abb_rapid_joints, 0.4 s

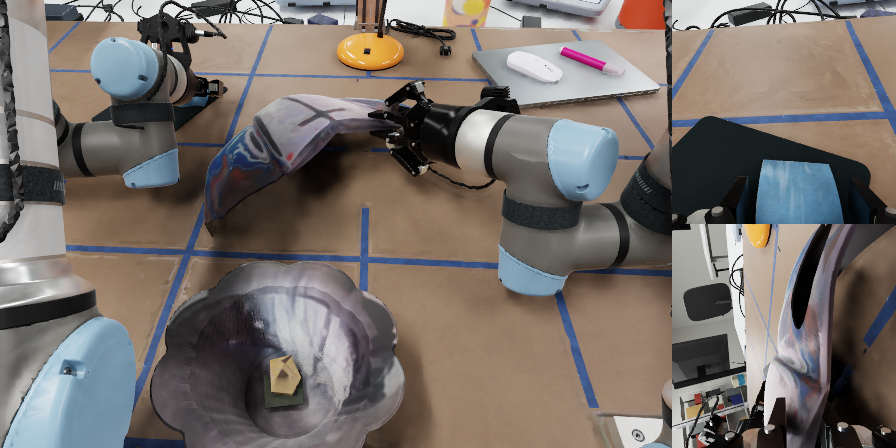R joints 99 -45 134 -245 -57 84, 507 -14 87, 67 66 -34, -33 -15 -93, 22. L joints -81 -138 -118 40 85 8, 707 335 16, 82 5 -57, 1 -100 -7, 67. Camera -68 11 481, 68 5 -73, 6 -100 -1
T_ROB_R: MoveAbsJ [98.8,-45.4,133.9,-245.4,-56.6,84.0], vmax, fine, tool0;
T_ROB_R: g_MoveTo 21.8;
T_ROB_L: MoveAbsJ [-80.8,-137.5,-117.6,39.6,84.6,7.7], vmax, fine, tool0;
T_ROB_L: g_MoveTo 67.3;

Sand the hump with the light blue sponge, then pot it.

T_ROB_R: g_MoveTo 0.3;
T_ROB_L: MoveAbsJ [-76.5,-136.3,-119.5,37.4,70.9,18.3], vmax, fine, tool0;
T_ROB_L: g_MoveTo 56.7;
